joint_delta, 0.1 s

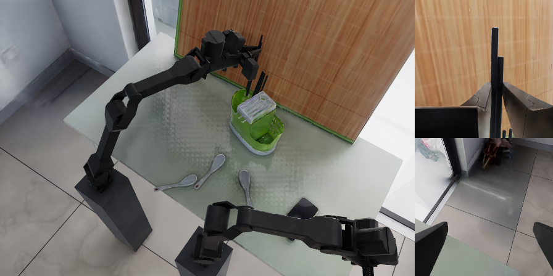R joints -66 93 89 -38 0 1, 188 -649 251, 30 -68 -67, -92 -40 0, 86. L joints -26 119 119 -9 1 -3, 563 -51 362, 88 -45 -15, -44 -89 5, 9. Camera -211 -385 1183, 43 29 -86, 56 -83 0

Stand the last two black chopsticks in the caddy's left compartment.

R500500500500500500501 L500496465531500500495
